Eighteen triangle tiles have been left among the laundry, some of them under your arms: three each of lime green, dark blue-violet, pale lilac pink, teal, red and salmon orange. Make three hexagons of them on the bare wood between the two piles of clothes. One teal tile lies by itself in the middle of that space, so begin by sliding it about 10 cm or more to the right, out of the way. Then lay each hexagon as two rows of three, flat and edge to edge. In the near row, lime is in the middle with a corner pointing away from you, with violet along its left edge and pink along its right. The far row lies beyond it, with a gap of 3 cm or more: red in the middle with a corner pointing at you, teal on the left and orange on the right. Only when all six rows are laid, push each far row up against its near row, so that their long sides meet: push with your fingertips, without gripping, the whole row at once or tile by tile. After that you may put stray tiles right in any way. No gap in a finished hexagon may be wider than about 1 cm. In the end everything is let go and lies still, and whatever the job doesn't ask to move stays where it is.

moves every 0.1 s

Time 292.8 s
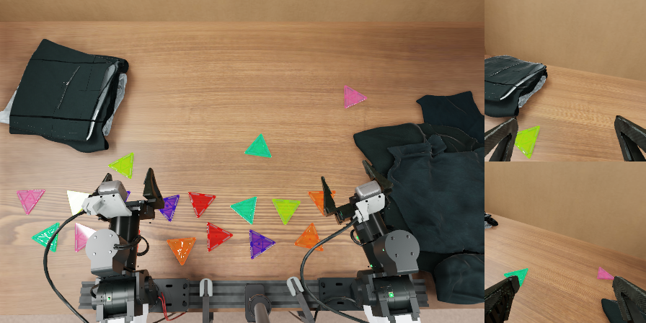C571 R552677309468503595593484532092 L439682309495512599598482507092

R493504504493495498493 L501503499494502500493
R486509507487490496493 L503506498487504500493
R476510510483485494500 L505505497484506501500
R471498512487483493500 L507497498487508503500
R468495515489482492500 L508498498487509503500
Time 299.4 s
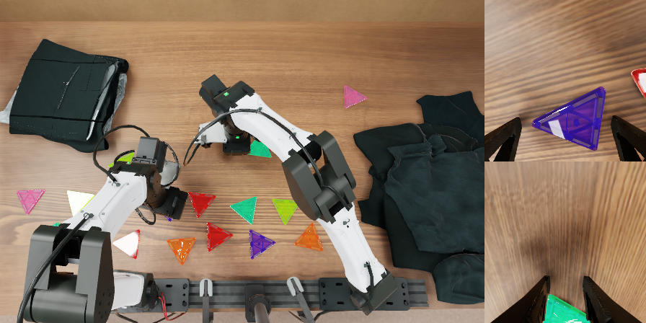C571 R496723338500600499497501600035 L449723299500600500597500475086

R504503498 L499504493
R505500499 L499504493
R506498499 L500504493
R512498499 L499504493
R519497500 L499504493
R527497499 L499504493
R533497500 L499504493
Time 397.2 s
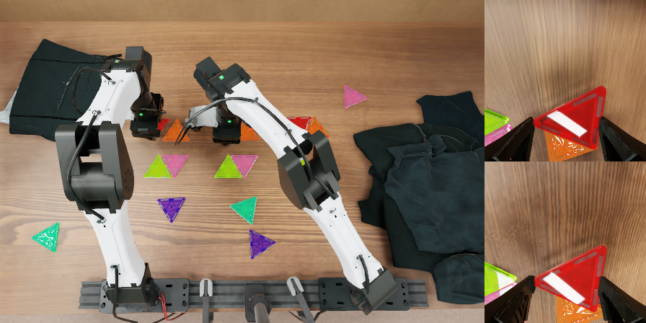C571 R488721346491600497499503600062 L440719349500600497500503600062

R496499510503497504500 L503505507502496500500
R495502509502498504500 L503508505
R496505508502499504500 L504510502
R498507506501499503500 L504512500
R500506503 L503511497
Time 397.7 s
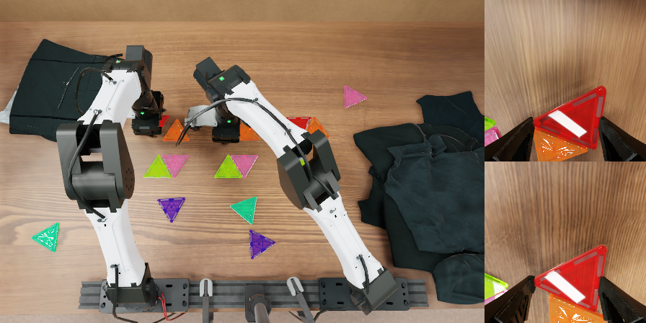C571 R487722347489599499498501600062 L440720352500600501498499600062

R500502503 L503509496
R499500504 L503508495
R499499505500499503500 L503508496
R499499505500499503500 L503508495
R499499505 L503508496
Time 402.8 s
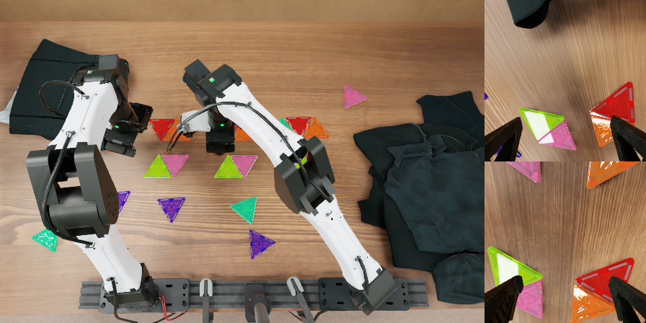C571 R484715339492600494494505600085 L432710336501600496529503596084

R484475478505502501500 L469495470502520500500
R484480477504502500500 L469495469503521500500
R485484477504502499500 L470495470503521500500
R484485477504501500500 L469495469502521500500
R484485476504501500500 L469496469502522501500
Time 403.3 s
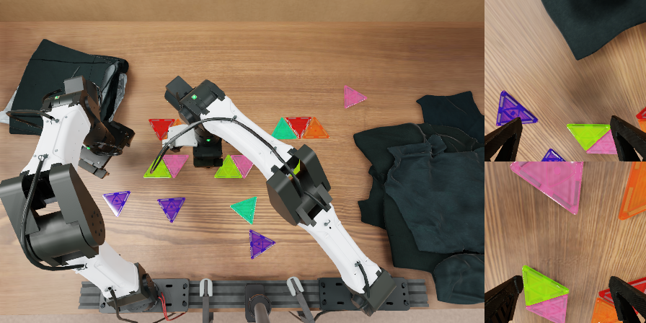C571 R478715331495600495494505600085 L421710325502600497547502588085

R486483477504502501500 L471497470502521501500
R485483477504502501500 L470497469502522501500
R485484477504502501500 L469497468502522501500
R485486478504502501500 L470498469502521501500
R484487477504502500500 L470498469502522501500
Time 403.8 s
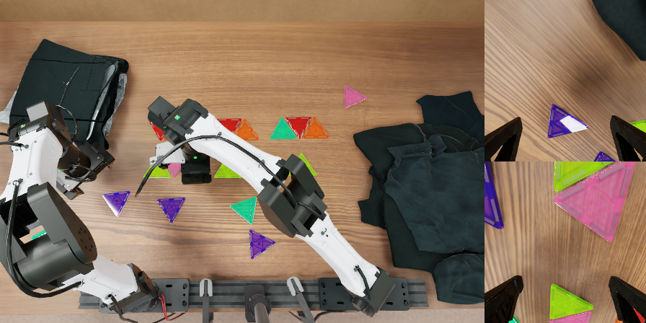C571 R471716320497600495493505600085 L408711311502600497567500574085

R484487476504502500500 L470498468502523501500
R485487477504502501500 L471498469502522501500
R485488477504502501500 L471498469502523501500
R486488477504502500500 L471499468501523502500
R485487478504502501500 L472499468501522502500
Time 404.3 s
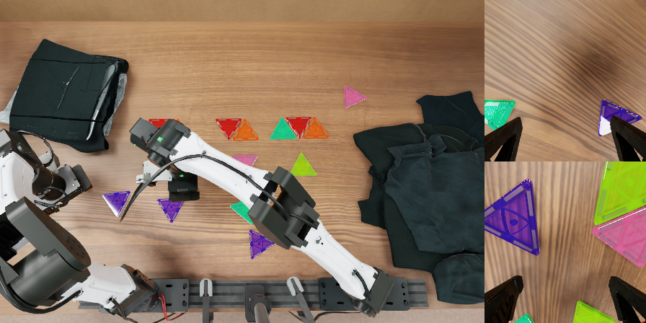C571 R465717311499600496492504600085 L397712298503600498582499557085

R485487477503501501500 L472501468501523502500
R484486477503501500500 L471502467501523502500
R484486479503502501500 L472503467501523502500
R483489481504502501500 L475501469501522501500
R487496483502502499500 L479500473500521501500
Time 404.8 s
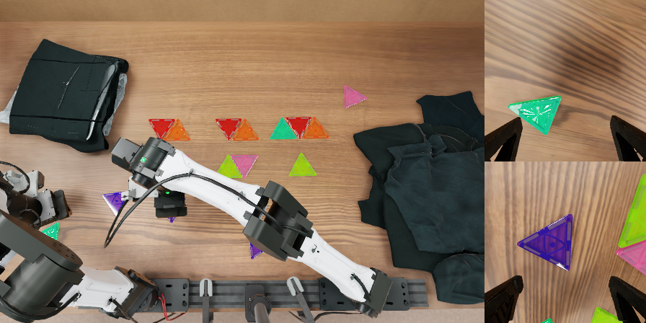C571 R459713302498600497491502600085 L385713286502600499593498537085

R490497486502502499500 L482500478500519501500
R491500489 L484500482500516501500
R494501491502502499500 L486499486500513501500
R495502493 L487502489500512501500
R496504494502501498500 L488504491500511501500
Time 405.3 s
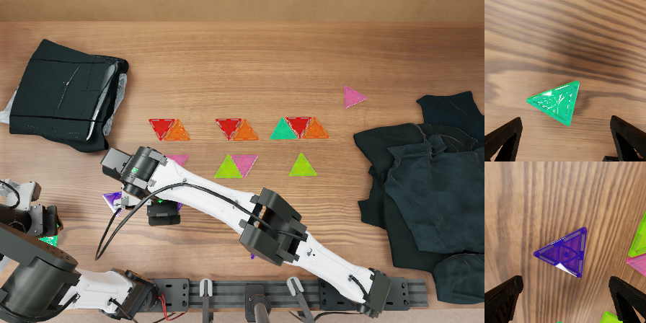C571 R456713298499600498492502600085 L382713281502600499598498520085

R496505494 L489505492500510501500
R496506494 L490505492500510501500
R497506494 L490506492500509501500
R496505495 L491507492499509500500
R498505496 L494506492499506500500
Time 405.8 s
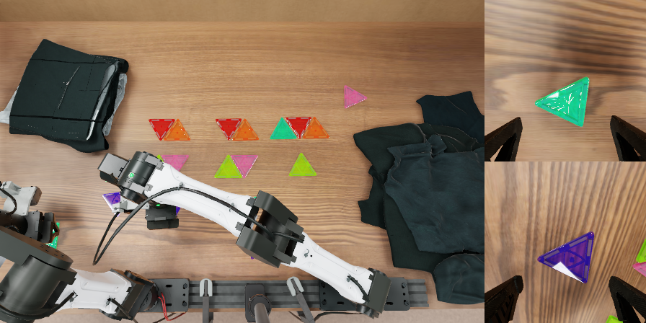C571 R455715296500600498492502600085 L379715279502600500600498509085

R499505497 L496504494499504500500
R499504498 L496502495
R499504498 L497502495
R499504498 L497502495
R499504498 L497502495
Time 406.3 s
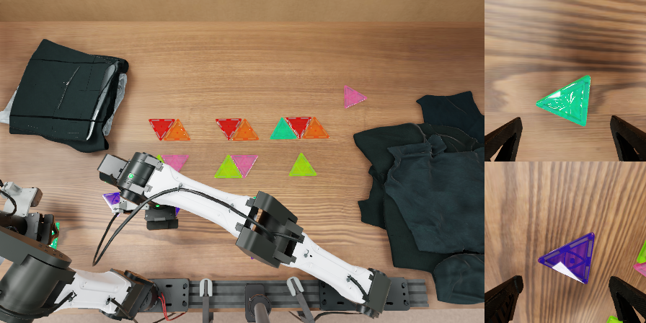C571 R455715296500600498492502600085 L378715278501600499600499506085

R500504498 L497502496
R501504498 L499502498
R503504499
R502502500
hold
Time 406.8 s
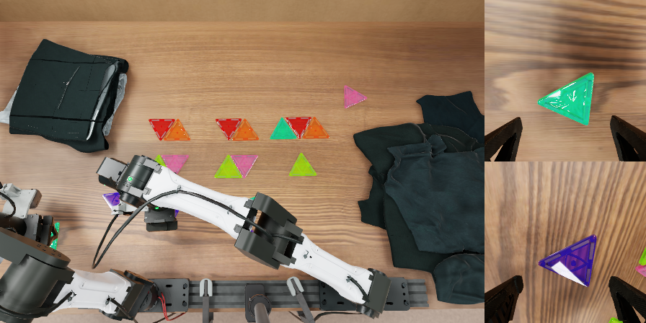C571 R455716295501600499493501600085 L378716278501600499600499506085

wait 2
R502506500 L499506500
R502511501 L499511501
R503511501 L501513501
R501506503 L504513499
R501504503 L504510499
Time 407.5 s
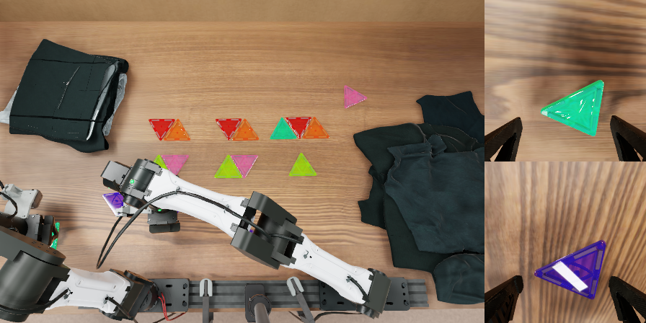C571 R456721295502600499493501600085 L376719278500600499600500506085

R500503502 L504510499
R500503502 L504510499
R500503502 L505511499
R499502502 L505509499
L505505499
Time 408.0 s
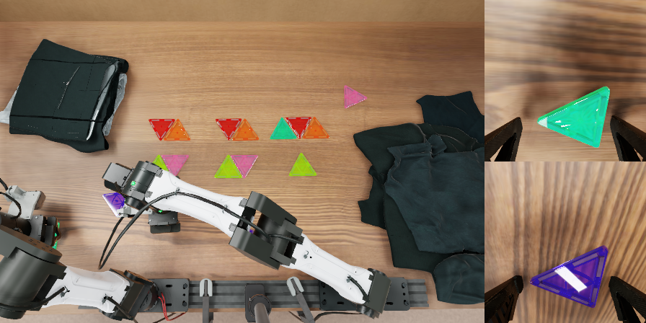C571 R455723295502600500492500600085 L376722278501600499600500506085

L505503499
L504502499
L504502499
L504502499
L503501500
hold
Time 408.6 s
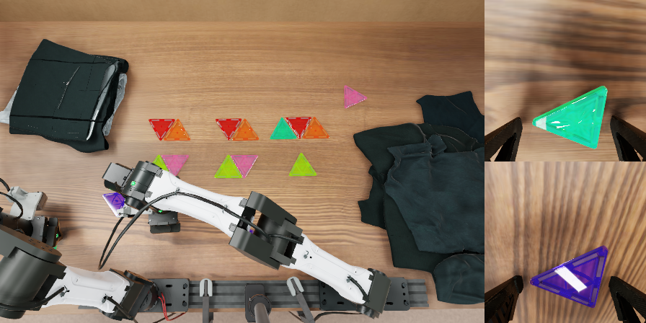C571 R455723296502600500492500600085 L377723278501600499600499506085

hold
hold
R501501500499500500471 L501500501500501500471
R501501500499500500471 L501500500500501500471
R501501500499500500486 L501500500500500500487
R501501500499500500495 L500500500500500500495
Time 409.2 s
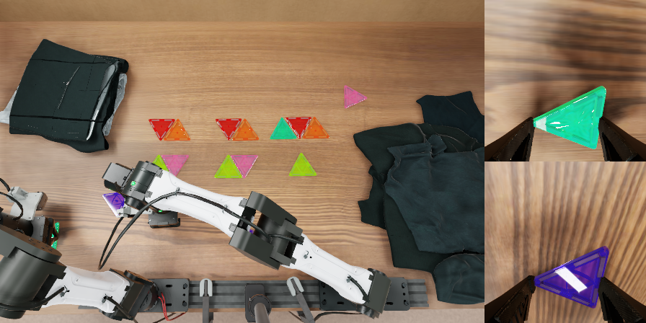C571 R455723296501600500492500600062 L377723278502600499600499506062

R501501500499500500495 L500500500500500500495
R501501500499500500495 L500500500500500500495
R501501500499500500505 L500500500500500500505
hold
R498484502500500501500 L497488502501500501500
R494468503501500503500 L494477503501500503500
R497459505501500503500 L500467510501508502500
R498455508501500503500 L503458517502517503500
R503466512 L506464530504522505500
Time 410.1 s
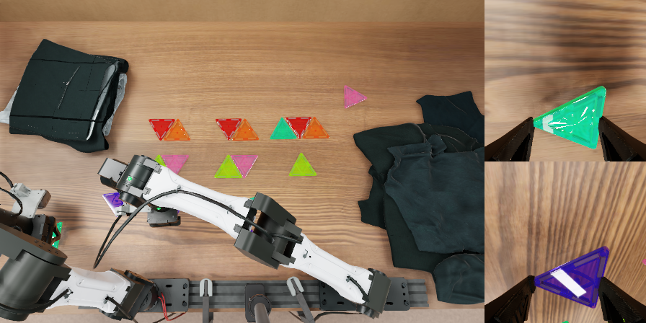C571 R457715295505600499493502600062 L382717279506600496600494498062

R502477517502501505500 L510475538504524506500
R504486515501500504500 L511484535504520505500
R507486514501500503500 L513488534503519504500
R505481514502499504500 L514489535503519503500
R503479513502499505500 L513490534503517503500
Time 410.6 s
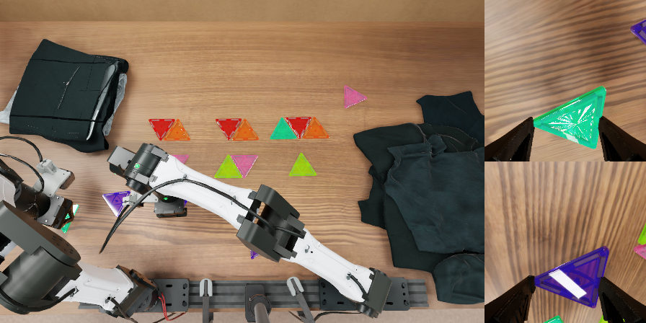C571 R462717300508600497495504600062 L390715292503600496595496470062

R503476514503499506500 L514490535504517503500
R504474515503499507500 L515490538504518503500
R503472514504499507500 L513491536503517503500
R502470514504499507500 L513484536503517502500
R502470514504499507500 L513478535502517501500
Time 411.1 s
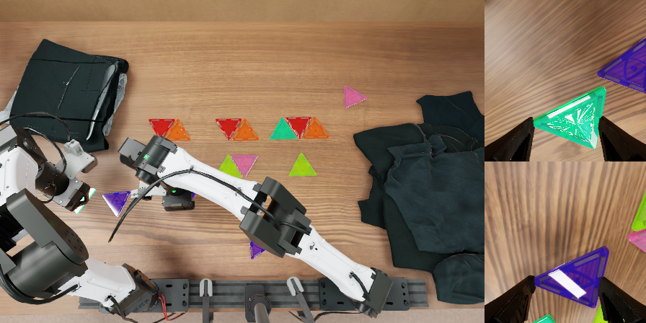C571 R465718304508600496495504600062 L398713304502600497586497449062

R503471515504499506500 L514473536503517501500
R503472515504499506500 L514470537503517502500
R503472516504499506500 L516469536503517501500
R503472516504499507500 L516469536503517501500
R501471513504499507500 L510476528503513501500
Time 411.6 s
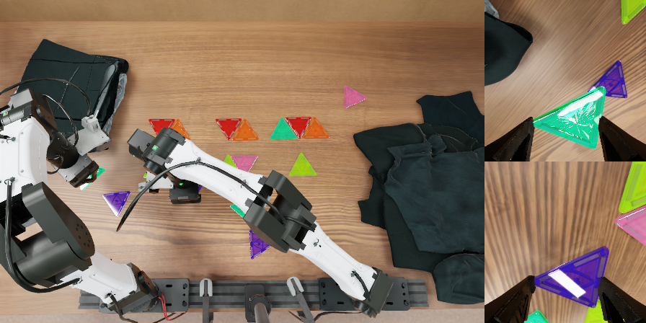C571 R469719308508600496496504600062 L406702316501600497572498431062

R502471514504499506500 L513485531502515501500
R502472515504499506500 L518492534502517500500
R502472514504499507500 L519495534502517500500
R504473516505499506500 L520495534502518500500
R504472516505499506500 L521493537502519500500
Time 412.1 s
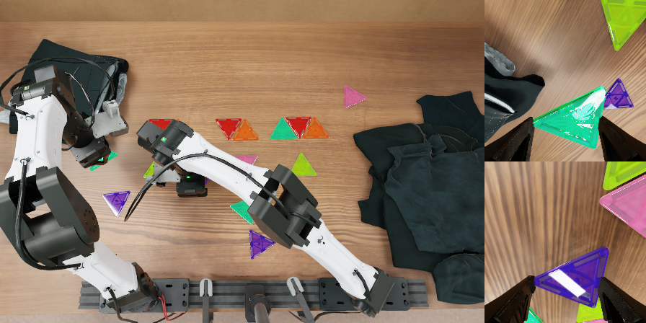C571 R473719312507600496497505600062 L413701327500600497556498417062

R502471515505499506500 L519494535502518500500
R503472516505499506500 L519504533502518500500
R503472516505499506500 L518513531502517500500
R504472516505499506500 L520520532501518500500
R501472514505499506500 L515514527502514500500
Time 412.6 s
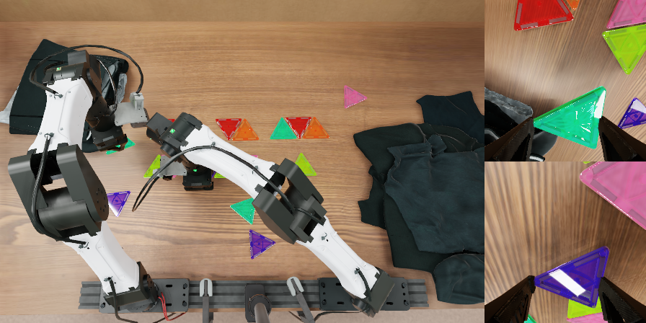C571 R476719316507600495497505600062 L422707338500600496537496407062

R500474514505499506500 L514514527502514500500
R500476514505499506500 L513514529503515500500
R501478513505499506500 L515517531503516500500
R501477512505499505500 L513514524502514500500
R499480511505499505500 L510511520502515500500
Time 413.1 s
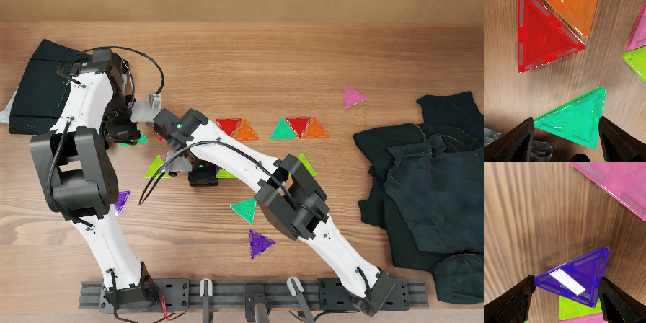C571 R478721318507600495498505600062 L427715345500600495522495403062

R497483510505499506500 L507508519503515500500
R498487509505500505500 L506507518503515500500
R499488509504500505500 L506507516502514500500
R499488509504500504500 L505503513503511500500
R499491508503500503500 L503502512503507500500
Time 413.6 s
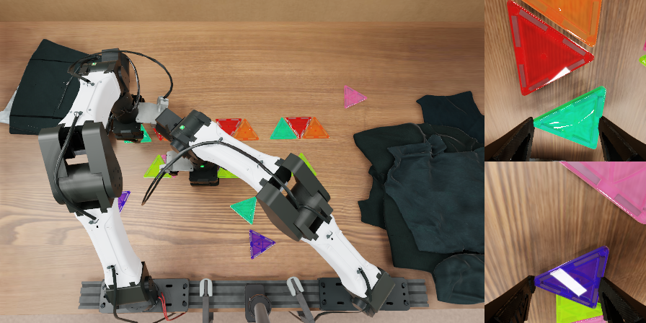C571 R478722319504600497498503600062 L429720348499600496507496400062

R499494508503500503500 L502502509502504500500
R499496508503500503500 L502505507502503499500
R500499508503500502500 L502508507
R500502507 L502509504
R500501507 L503509500
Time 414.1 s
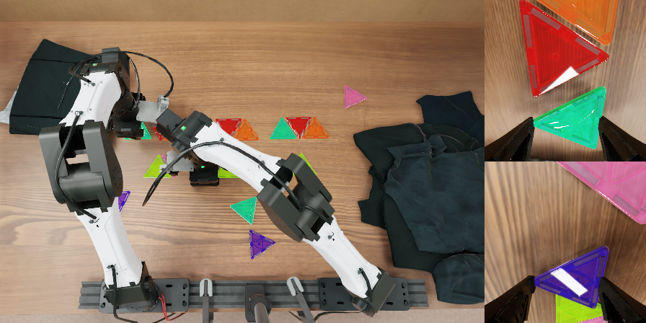C571 R478722319503600498498502600062 L429721351499600500504500400062

R500501507 L503507499
R500502507 L503505500
R500501507 L503504500
R500501507 L503504500
R500501507 L503504500
R500501507 L503504500
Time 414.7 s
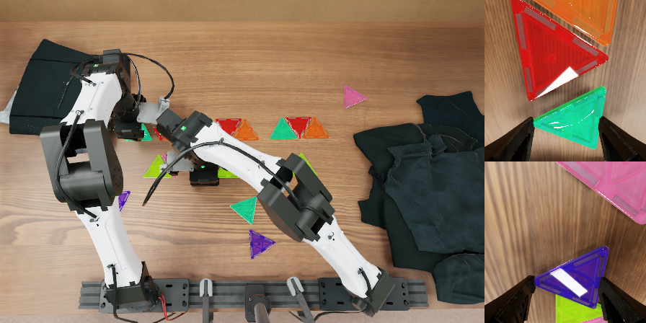C571 R478722319503600498498502600062 L429722350499600499503499400062

R500501507 L503502501
R500501507 L502500501
R500501507 L502500501
R500501507 L502499501
R500501507
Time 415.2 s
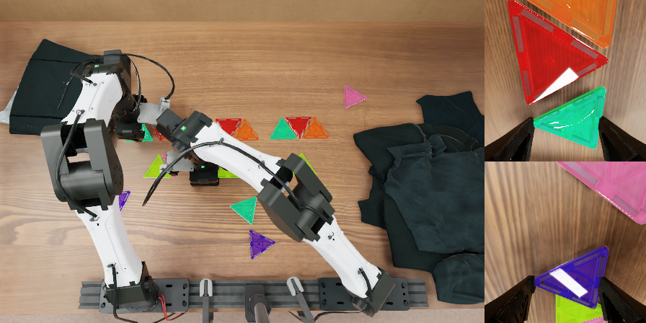C571 R478722319503600498498502600062 L429723350500600498503498400062

R500501507
R500501507
R500501507
R500501507
R502498512 L502499501
R503496516 L504499501
R504494518 L504499501
R504492520 L504499501
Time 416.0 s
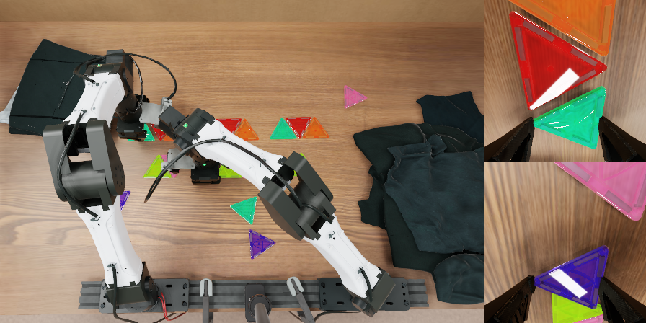C571 R479722321502600498498502600062 L431723350500600498502498400062

R502491518 L503499501
R500493513503499501500 L503499501
R499494508503498502500 L503500501
R500496506503498502500 L503499501
R502497505
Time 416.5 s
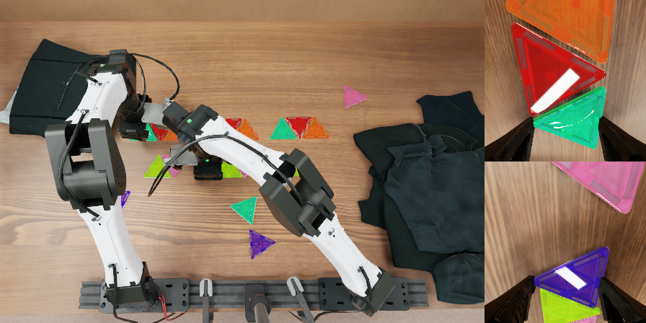C571 R480723323501600498498502600062 L432723351500600498500498400062

R503496505
R503496505
R503496505
R503496505
R503496505
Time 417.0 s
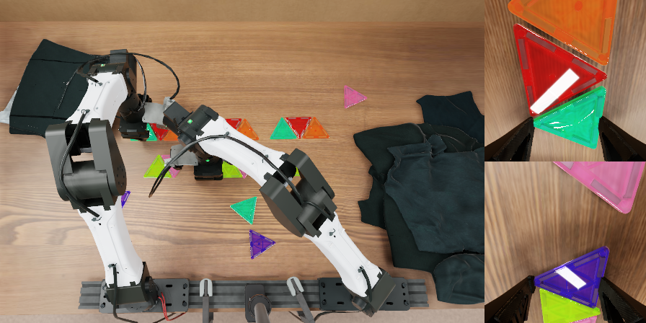C571 R480723323501600498497502600062 L432723351500600498502498400062

R503496505
R503496504
R503496505
R503496505502500499524 L500500500500501501524
R503496505502500499524 L500500500500501501524
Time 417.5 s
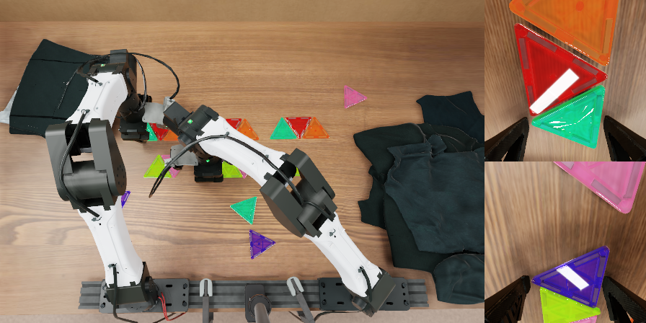C571 R480723323501600498497502600078 L432723351500600498503498400078

R503496505502500500513 L500500500500501501513
R502496504
R502496504
R502496504
R498490507503500501500 L498495504502500501500
R495484509504500503500 L498490509503500501500
R495474509504500503500 L498479508503500501500
R496463509504500503500 L498468508503500501500
R501449499503504502500 L496459493501499501500
